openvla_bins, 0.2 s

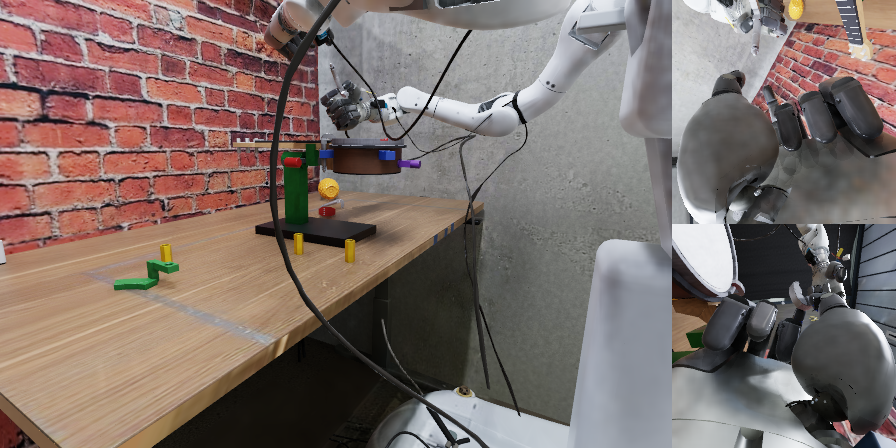R 9 -335 936, 10 -2 -99, 77 -63 9, 10, tips -59 -153 225, -58 -171 224, -30 -140 134, -6 -137 139, 10 -146 127. L -35 -392 826, 49 21 85, -85 -13 52, 29, tips -60 151 218, -58 190 218, -28 153 120, -7 157 116, 12 161 110. Camera 242, 0 -98 -22

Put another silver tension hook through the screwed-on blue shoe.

128 122 110 117 119 128 0 128 128 128 128 128 128 128 128 128 128 128 128 128 128 128 128 128 128 128 128 128 85 128 128 128 128 128 128 128 128 128 128 128 128 128 128 128
